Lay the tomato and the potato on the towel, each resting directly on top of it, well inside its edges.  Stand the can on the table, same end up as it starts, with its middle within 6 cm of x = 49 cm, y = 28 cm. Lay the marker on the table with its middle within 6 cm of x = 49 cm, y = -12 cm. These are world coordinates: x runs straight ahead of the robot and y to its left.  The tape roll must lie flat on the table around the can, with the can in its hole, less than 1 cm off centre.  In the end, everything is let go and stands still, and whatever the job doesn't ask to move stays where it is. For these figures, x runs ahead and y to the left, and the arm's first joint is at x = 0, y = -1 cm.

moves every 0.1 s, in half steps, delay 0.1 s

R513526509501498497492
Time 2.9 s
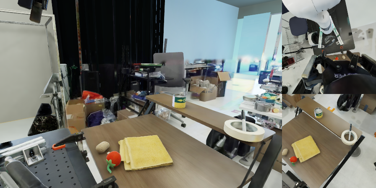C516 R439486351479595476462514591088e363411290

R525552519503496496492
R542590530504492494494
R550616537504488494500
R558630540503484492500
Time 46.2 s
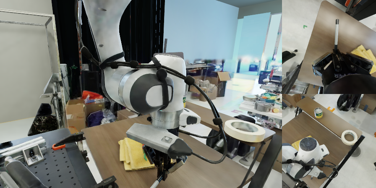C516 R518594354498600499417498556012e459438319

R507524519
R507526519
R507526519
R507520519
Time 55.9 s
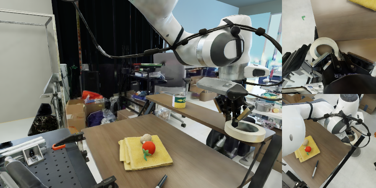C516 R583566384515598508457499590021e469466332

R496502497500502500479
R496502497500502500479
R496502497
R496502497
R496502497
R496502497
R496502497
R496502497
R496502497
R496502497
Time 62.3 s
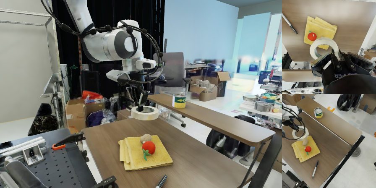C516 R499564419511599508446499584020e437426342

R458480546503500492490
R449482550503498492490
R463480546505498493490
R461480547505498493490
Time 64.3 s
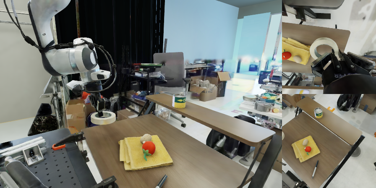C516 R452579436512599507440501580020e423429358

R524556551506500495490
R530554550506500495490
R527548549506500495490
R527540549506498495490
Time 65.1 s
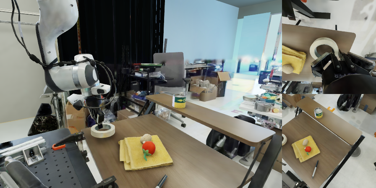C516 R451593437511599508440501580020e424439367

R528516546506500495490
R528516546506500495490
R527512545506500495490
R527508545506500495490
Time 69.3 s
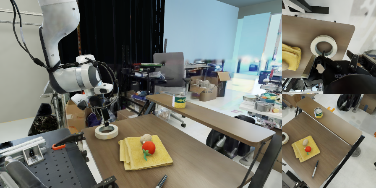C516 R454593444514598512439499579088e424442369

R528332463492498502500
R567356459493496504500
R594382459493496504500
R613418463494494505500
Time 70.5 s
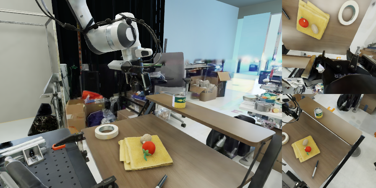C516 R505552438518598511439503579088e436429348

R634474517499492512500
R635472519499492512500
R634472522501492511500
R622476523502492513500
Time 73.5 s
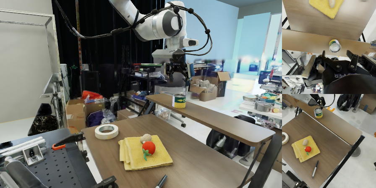C516 R548543440514598511436501577088e454454352

R500530509
R501550515
R504554516
R507556519
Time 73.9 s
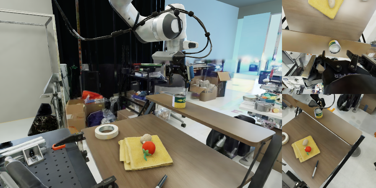C516 R548545440513599511435500576088e454455352

R512548519
R512540519
R514534518
R513526516
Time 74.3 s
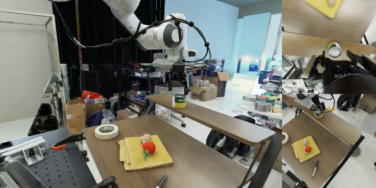C516 R548554441511599510435499576088e456461354

R514520515502500495500
R513518513502500495500
R513518513501500493500
R513518512501500493500
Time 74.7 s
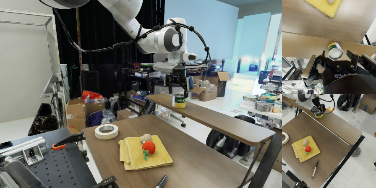C516 R548557442510599511436499576088e456465355

R511518512501500493500
R512512510501500493500
R512506510501500493500
R512502510501500493500
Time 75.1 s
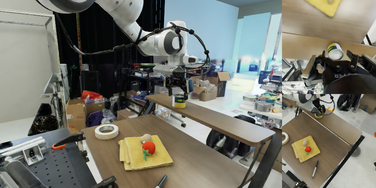C516 R548560443510599511436498576088e457467355

R512500510501500493500
R511500508501500493500
R510500506501500493500
R508500507501498493500
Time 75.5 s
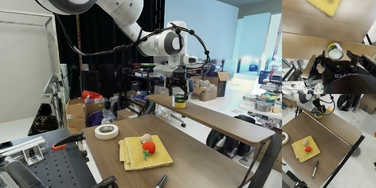C516 R549560443510599511436498576088e457468355

R508500507501498493500
R508500507501500493500
R508500507501500493500
R508500507501500493500
R508500507501500493500
R508500507501500493500
R508500507501500493500
R506502504499500494500
R504502500
hold
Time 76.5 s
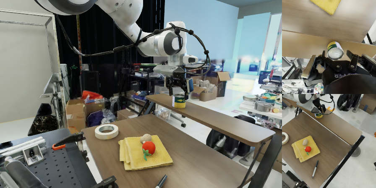C516 R549560444512599512435499576088e457468356

R503500496
R503500496
R503500496
hold
hold
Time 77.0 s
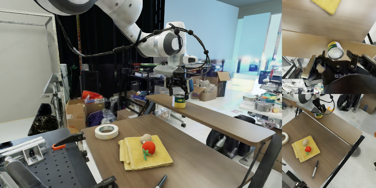C516 R550560444513599511435500576088e456468356

hold
hold
R499500498500502500460
R499500498500502500460
R499500498500502500460
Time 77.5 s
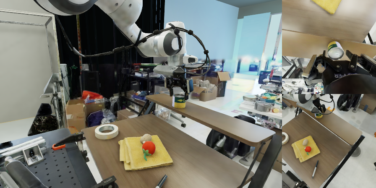C516 R550560444513598511435500576080e456468356

R499500498500500500460
R499500498500500500460
R498500496500500500460
R498500496500500500460
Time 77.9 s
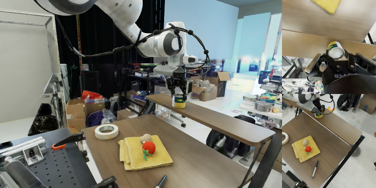C516 R550560444513598511435500576065e456468356

R498502496500500500460
R498502496
R498502496
R497502495
R497502495
R497502495
R497502495
R497500495
R497500495
R497500495
R497500495
R497500495
R497500495
R497500495
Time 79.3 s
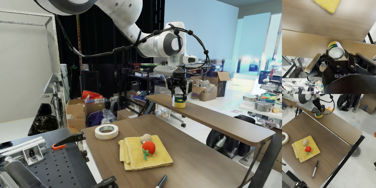C516 R550560444514598512435500576065e456468356

R497500495
R497502495
R498502496
hold
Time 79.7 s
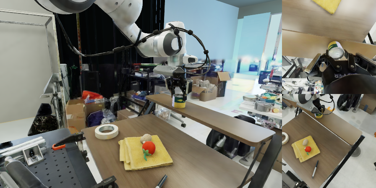C516 R550560444514598512435500576065e456467356

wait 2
R496472500
R491442500498496501490
R464434496498494501490
R436434492498490501490
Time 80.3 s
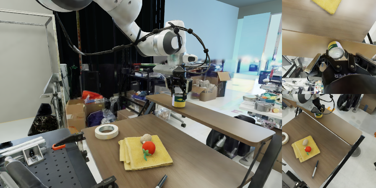C516 R550558444514598512435500576065e456464355

R418444488499490503490
R405462485499488503490
R398478480500490500490
R395488479500490500490
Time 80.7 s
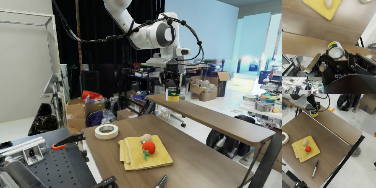C516 R540552443513599512431500573065e452452353

R393492478500490500490
R391492479500490500490
R395488479502490499490
R396486481502492499490
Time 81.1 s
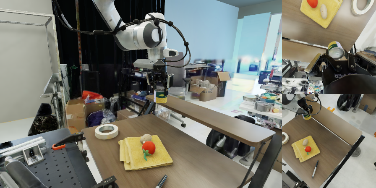C516 R524553441511599512428500569065e447441350

R399486482501492497490
R401486485501492497490
R402486487501490497490
R402486489501490497490
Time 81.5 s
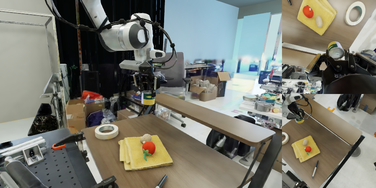C516 R509554438510599512425499566065e441433347

R406484492501490497490
R406484492503492496490
R407484493503492496490
R408484495503492496490
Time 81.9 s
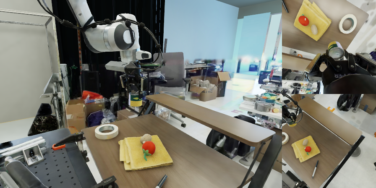C516 R494555436509599513422499562065e436427345

R410486494503492496490
R411488496503490496490
R411488498503490496490
R417502500503492496490
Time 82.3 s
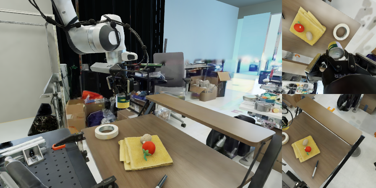C516 R479557433508599513419499559065e430422343

R422514501503492496490
R428524503503492496490
R445542506503492496490
R462556510503492496490
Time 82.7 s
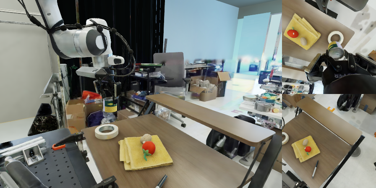C516 R465561431508599513417499555065e426421344

R476566514503492496490
R493550522503494496490
R503552528503494496490
R511548530504494496490
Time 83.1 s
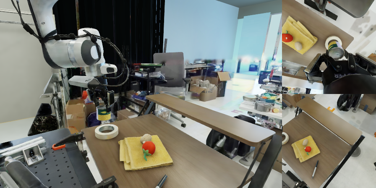C516 R458570428507599513415500552065e427423347

R516546532504496496490
R517544534505496497490
R518538536
R522524538
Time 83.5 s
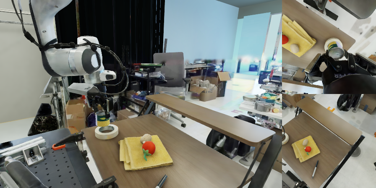C516 R457577427507599514413499550065e428426351

R523520540
R523518540503496496490
R523518540502496495490
R522520538503496496490
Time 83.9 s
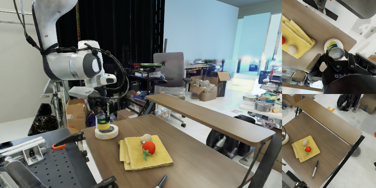C516 R457580428507599514413499549065e430429353

R522522538503498496490
R522520538
R522514538504498496490
R522508538504498496490
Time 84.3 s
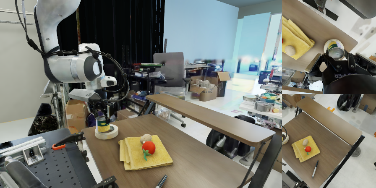C516 R457583428506599513413499549065e430430354

R522504538504498496490
R523500536
R523500536
R523500536
R523500536
R523500536
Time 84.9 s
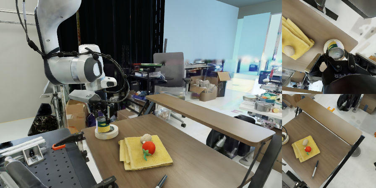C516 R457584428506599514413499549065e431431355

R518502531
R512504523
R506504512
R504502507
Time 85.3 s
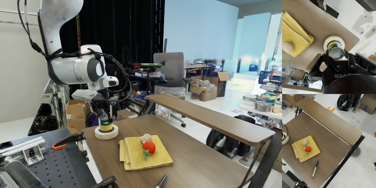C516 R460584432508598516412499548065e431432356

R504500503
R504498503
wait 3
R503502505
R505504509
R504506507
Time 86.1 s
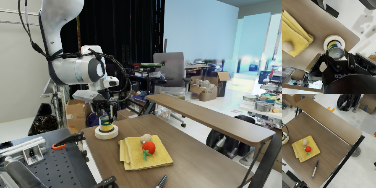C516 R460584432508598516412499548065e431433357

R503504505
R504504503
R503502501
hold
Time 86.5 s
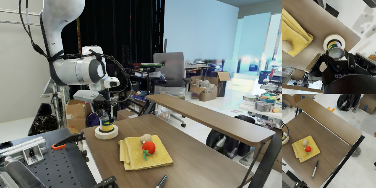C516 R460585433508598516412499548065e432434357

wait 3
R500504500
R499508498
R499510498
R499514498
R500518500
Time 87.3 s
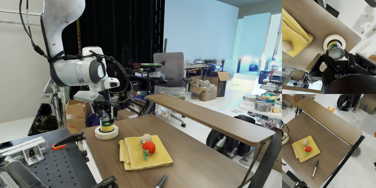C516 R460586433508598515412500548065e432434358

R500516500
R499516503
R500518504
R500516504
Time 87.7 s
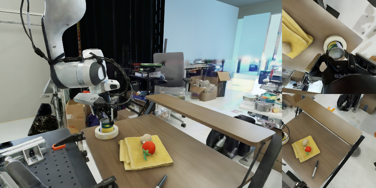C516 R460588432508599514412500548065e432436359

R500518504
R500518504
R500518504
R501518506
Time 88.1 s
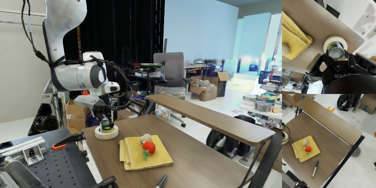C516 R460591432508599514412500548065e432437360

R499518507
R499516507
R500500500500500500490
R500500500
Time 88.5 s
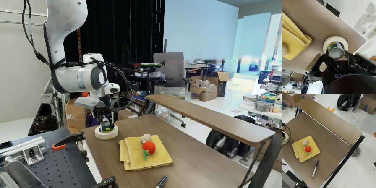C516 R461592433508599515412500548065e432439361

hold
hold
R499500498500500500524
R499500498500500500524
R499500498500500500524
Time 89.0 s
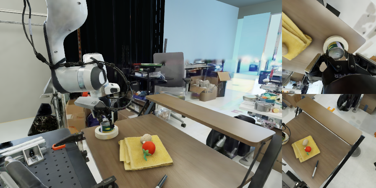C516 R461592433508599515412500548068e432439361

R499500498500500500516
R499500498500500500508
R499498498
R496466493
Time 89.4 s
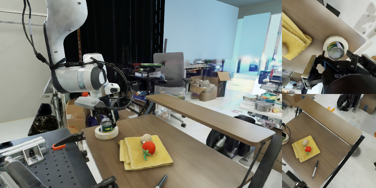C516 R461592433508599515412500548088e432439361

R494434488
R495394489
R494364488
R495350485
R495350480
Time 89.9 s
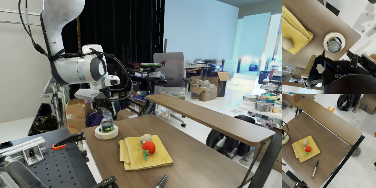C516 R462580436510598516413501549088e430432356

R489394474
R486438471496496504500
R483474471496496504500
R482494473496496506500
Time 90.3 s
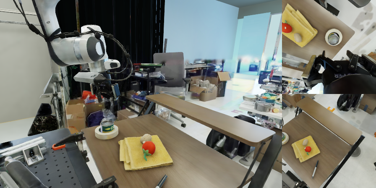C516 R463565436511598516413502549088e427423348

R484498477496496506500
R488494481498496505500
R489492483497496504500
R488492486
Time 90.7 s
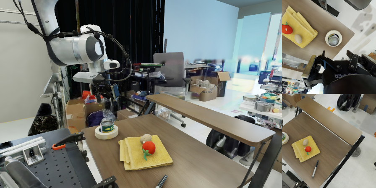C516 R462565435510598516413501549088e427423347

R488492486
R488492486
R488492486
R488492486
R491490487
R494490488
R498492492
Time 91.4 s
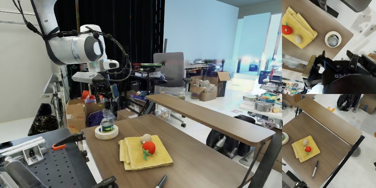C516 R461565434509598515412501548088e426422347

R499496494
R500498496
R500498496
R500498496
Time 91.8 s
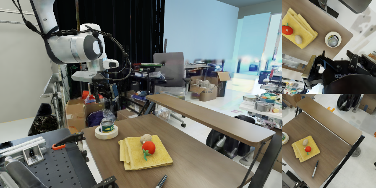C516 R461565433509598515412501548088e426422346

hold
hold
hold
hold
hold
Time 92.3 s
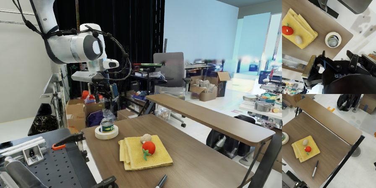C516 R461564433509599515412501548088e426422346

hold
hold
hold
hold
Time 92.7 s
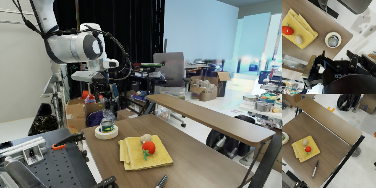C516 R461564433509599515412501548088e426421346

hold
hold
hold
hold
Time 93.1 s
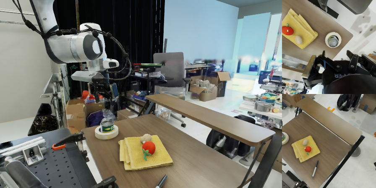C516 R461564433509599515412501548088e426421346

hold
hold
hold
hold
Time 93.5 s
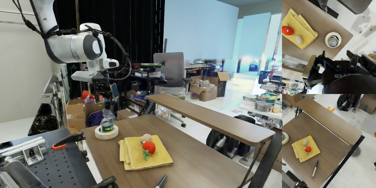C516 R461564433509599515412501548088e426421346

done
